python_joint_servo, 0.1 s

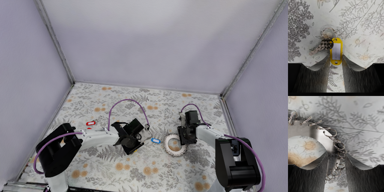R joints 8 101 55 -24 0 -4, 330 -258 17, 35 6 -94, 22 -98 2, 33. L joints -45 105 63 -26 6 8, 250 39 21, 20 -31 -93, -82 -57 2, 22. Camera -87 -32 847, 67 4 -74, 9 -100 3
right.servo_j([0.147, 1.755, 0.955, -0.418, -0.008, -0.072])
right.gripper.move(0.033)
left.servo_j([-0.790, 1.839, 1.101, -0.462, 0.098, 0.143])
left.gripper.move(0.022)

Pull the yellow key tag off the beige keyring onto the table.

right.servo_j([0.150, 1.757, 0.958, -0.419, -0.017, -0.063])
right.gripper.move(0.000)
left.servo_j([-0.764, 1.866, 1.168, -0.490, 0.092, 0.161])
left.gripper.move(0.000)
